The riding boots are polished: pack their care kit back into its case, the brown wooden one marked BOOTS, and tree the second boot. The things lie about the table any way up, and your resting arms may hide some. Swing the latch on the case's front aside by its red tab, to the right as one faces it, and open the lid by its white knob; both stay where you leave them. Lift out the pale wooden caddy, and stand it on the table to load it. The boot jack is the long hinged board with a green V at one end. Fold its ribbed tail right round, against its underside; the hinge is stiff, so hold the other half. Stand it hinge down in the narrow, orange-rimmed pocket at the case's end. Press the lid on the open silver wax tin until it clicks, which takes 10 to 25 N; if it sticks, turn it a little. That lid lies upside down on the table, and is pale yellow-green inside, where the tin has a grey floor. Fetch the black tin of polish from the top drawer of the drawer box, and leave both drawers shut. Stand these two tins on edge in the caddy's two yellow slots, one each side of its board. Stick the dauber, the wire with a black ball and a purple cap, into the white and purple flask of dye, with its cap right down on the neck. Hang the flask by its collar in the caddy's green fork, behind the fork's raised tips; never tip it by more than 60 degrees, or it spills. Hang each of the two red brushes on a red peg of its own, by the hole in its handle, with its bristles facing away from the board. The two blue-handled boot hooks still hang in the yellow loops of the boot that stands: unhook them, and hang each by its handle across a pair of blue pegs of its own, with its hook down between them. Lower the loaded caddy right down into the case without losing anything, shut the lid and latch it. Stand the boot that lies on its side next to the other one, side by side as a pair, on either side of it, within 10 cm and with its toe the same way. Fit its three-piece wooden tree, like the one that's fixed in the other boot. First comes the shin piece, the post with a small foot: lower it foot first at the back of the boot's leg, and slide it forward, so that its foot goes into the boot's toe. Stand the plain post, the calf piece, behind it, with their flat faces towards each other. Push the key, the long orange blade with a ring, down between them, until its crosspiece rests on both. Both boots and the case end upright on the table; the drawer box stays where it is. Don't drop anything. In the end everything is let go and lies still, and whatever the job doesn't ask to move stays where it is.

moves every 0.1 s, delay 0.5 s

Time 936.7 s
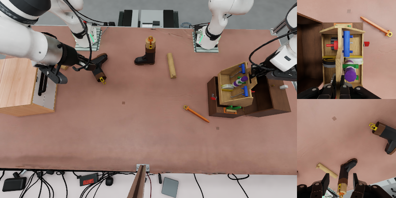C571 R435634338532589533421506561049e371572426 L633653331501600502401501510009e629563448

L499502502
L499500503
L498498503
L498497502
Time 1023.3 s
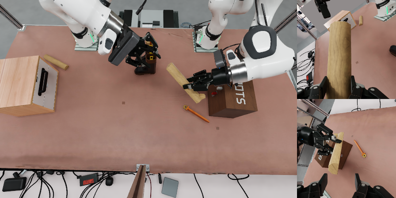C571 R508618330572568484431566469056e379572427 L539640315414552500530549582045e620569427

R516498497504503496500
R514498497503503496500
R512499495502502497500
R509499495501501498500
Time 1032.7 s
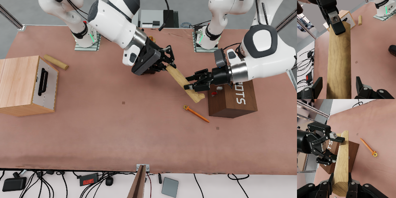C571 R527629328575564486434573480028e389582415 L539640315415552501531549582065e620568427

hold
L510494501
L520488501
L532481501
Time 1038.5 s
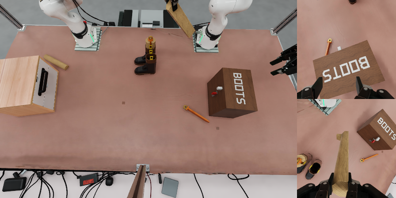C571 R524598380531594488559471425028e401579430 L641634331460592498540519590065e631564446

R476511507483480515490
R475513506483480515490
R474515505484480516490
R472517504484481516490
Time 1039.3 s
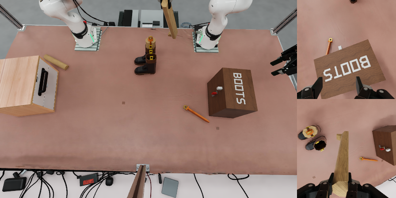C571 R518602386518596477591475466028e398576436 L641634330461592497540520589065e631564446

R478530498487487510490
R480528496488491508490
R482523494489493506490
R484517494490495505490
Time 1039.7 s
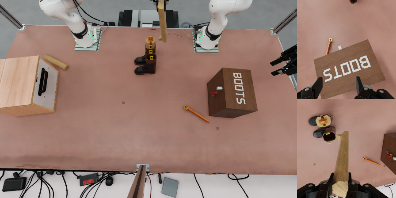C571 R514606389510595471598485485028e396574439 L641634330461592497540520589065e631564446

R487513494491497503490
R488510494492498502490
R489509494493498501490
R489509494493498500490
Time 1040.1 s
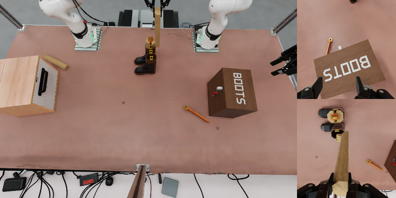C571 R510616390504594465600496502028e392571442 L641634330461592497540520589065e631564446

R489510494493499500490
R489510495494499501490
R489507496494499501490
R491504496495499500490
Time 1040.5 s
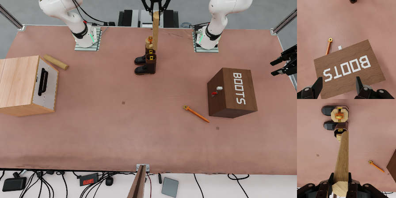C571 R508620390502593463600499505028e391570444 L641634330461592497540520589065e631564446

R492501496494499500490
R491500496494500500490
R491500496495500500490
R491500496495500500490
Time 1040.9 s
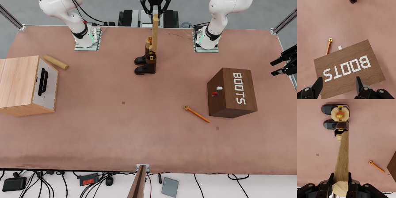C571 R508623390503592462600500506028e390570444 L641634330461592497540520589065e631564446

R491501497495500500490
R492503498496500501490
R495504499497500501490
R498504500
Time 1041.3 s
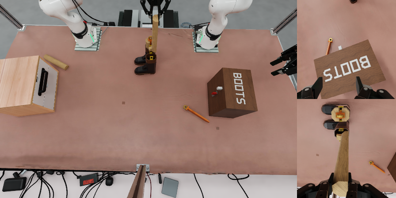C571 R508623390503592462600500506028e389569445 L641634330461592497540520589065e631564446

R501502499
R502500499
R503499499
R503499500
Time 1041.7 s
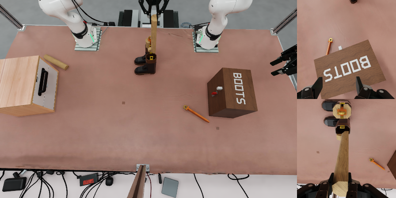C571 R506623389503591458600500506028e387568447 L641634330461592497540520589065e631564446

R503499500
R503499501
R503499501
R503499501
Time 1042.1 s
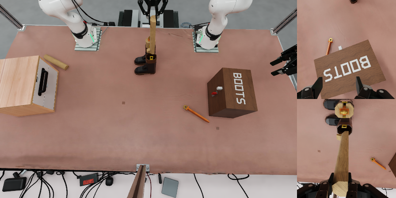C571 R505624389502590457600501507028e387568448 L641634330461592497540520590065e631564446

R503499501
R503500501
R502500501
R502501501
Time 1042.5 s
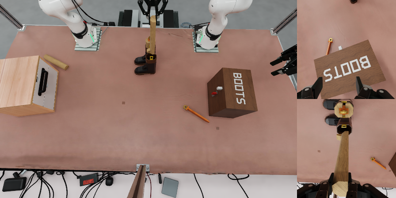C571 R505624389502590457600500506028e387568448 L641634330461592497540520590065e631564446

R502502501
R502502501
R502502501
R501505501
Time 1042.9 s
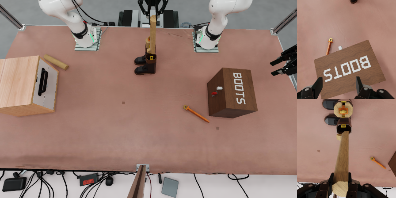C571 R505623389503590457600500506028e387568448 L641634330461592497540520590065e631564446

R501507501502500501490
R500507501
R500508501
R499509501
R499507501
R499505502
R499503502
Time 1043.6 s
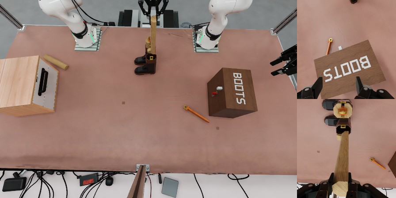C571 R505624389503590457600500506028e387568447 L641634330461592497540520590065e631564446

R499502502
R498502501
R498502501
R498502500
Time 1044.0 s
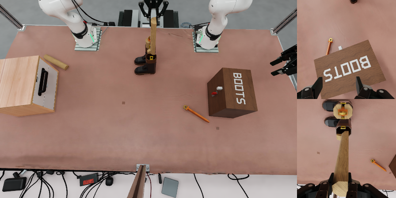C571 R506626388502591458600500506028e387569446 L641634330461592497540520590065e631564446

R498501500
hold
R498499500
R498498499
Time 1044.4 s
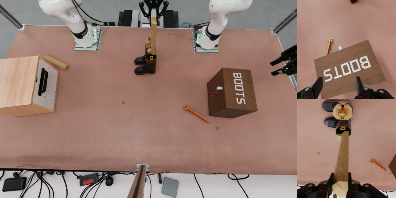C571 R506626389502591459600500506028e388569446 L641634330461592497540520590065e631564446

R498498499
R497498499
R497498499
R497498499
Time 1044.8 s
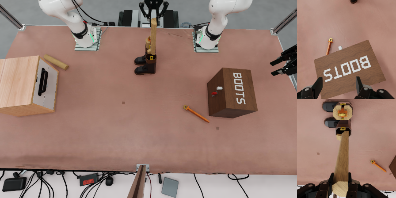C571 R506627389502591459600501506028e388569446 L641634330461592497540520590065e631564446

R497498499
R497499499
R498500499
hold
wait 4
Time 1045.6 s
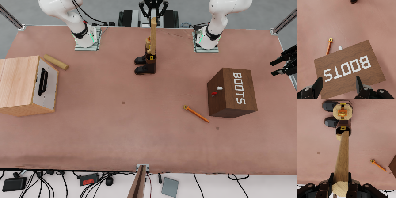C571 R505626389502591458600500506028e387568447 L641634330461592497540520590065e631564446

hold
R500503501
R500505501
R500505501
R500503501
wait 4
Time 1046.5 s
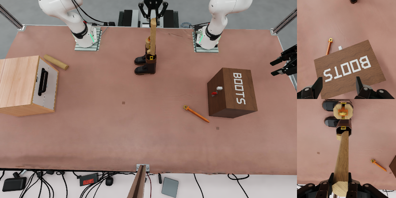C571 R505627389502591458600500506028e387568447 L641634330461592497540520590065e631564446

hold
hold
hold
hold
hold
R500501500
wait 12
R500500501
hold
hold
hold
hold
hold
hold
hold
hold
hold
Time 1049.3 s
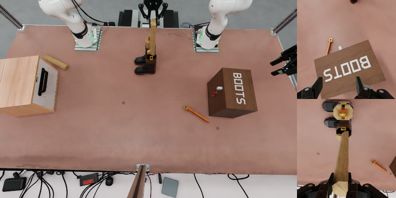C571 R505628389502591458600500506028e387568447 L641634330461592497540520590065e631564446

hold
R500503500
R500506500
R500508500
R500506500
R499503499
R499501498
R499500498
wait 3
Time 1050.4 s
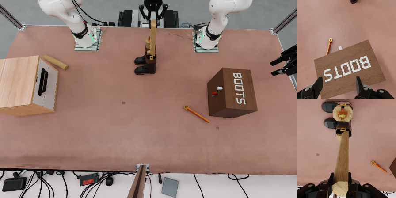C571 R505630389502591458600500506028e387568447 L641634330461592497540520590065e631564446

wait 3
R500504499
R500509499
R501514499
R500516499
R501512500
R501511499
R501509499
R501509499
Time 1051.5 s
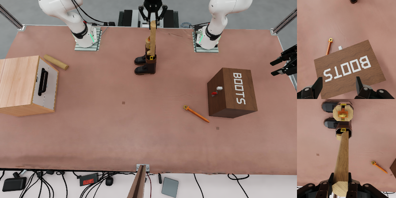C571 R505631389502591458600500506028e387568447 L641634330461592497540520590065e631564446

R501510499
R502510498
R502510498
R502507498
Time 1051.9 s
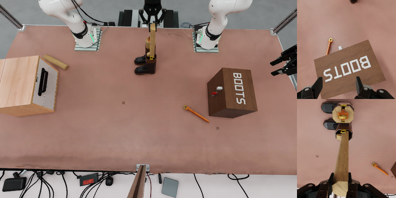C571 R505635389502591459600500506028e387568447 L641634330461592497540520590065e631564446

R502505498
R502502497
R503500497
R503500497
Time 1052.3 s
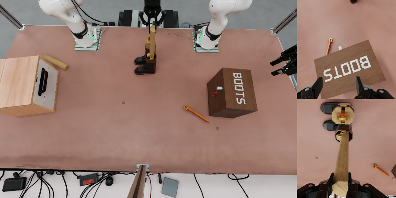C571 R505638390502591459600500506028e387568447 L641634330461592497540520590065e631564446

R503500497
R503500497
R503500498
R503501500
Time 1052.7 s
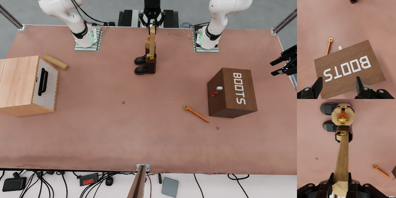C571 R505640390502591460600500506028e387568447 L641634330461592497540520590065e631564446

R503501500
R503501500
R503501501
R503502501
R502502500
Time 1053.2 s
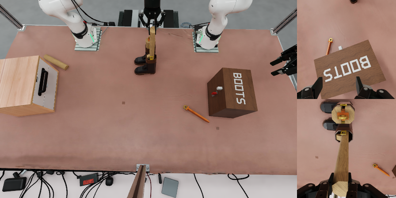C571 R505639389502591458600500506028e387568447 L641634330461592497540520590065e631564446

R502502500
hold
hold
hold
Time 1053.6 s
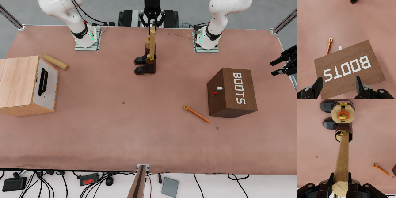C571 R505639389502591458600500506028e387568447 L641634330461592497540520590065e631564446

R501498500
R501498500
R501498500
R501505500501500501490
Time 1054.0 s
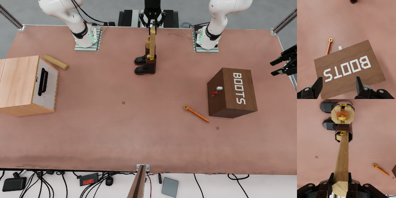C571 R505640389502591458600501506028e387568446 L641634330461592497540520590065e631564446

R501512500
R501522500
R501529500
R500534500
R498536501
R497536501
R497535502
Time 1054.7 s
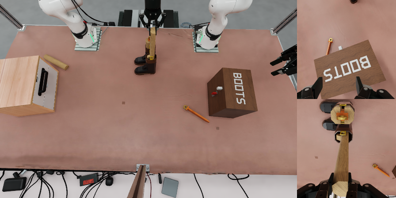C571 R505641389502591458600501506028e387569446 L641634330461592497540520590065e631564446

R496534501
R496534501
R496534501
R496535501
